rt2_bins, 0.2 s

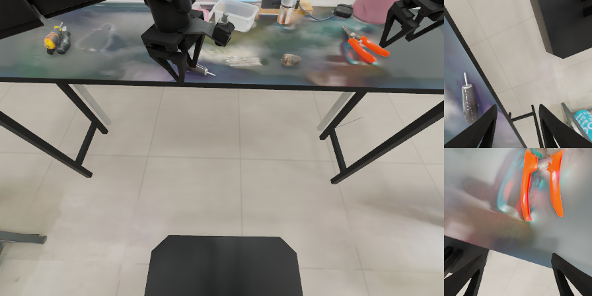R 675 -389 90, 8 3 -100, 36 -93 0, 77. L 553 98 88, -4 -9 -100, -92 39 0, 49. Base. Camera 219 24 363, 49 -1 -87, 1 -100 2

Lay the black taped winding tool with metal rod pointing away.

0 128 128 128 128 128 128 56 128 128 128 128 128 128 129 136 129 128
